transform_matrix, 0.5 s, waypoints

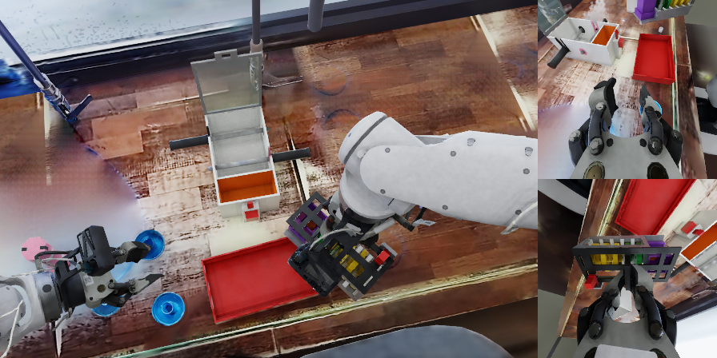R 360 -115 183, -5 11 -99, 84 55 1, 9. L 397 199 107, 21 -90 -38, -97 -22 0, 37. Camera 188 38 898, 37 -8 -92, -21 -98 0
right matrix: -0.546 0.836 -0.053 0.360 0.830 0.548 0.105 -0.115 0.117 0.014 -0.993 0.183; gripper: 0.009
left matrix: 0.085 -0.975 0.207 0.397 -0.370 -0.224 -0.902 0.199 0.925 0.000 -0.380 0.107; gripper: 0.037

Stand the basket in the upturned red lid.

right matrix: -0.927 0.363 -0.094 0.356 0.362 0.932 0.033 -0.043 0.100 -0.003 -0.995 0.168; gripper: 0.000
left matrix: 0.084 -0.975 0.206 0.397 -0.371 -0.223 -0.902 0.199 0.925 -0.001 -0.380 0.107; gripper: 0.038
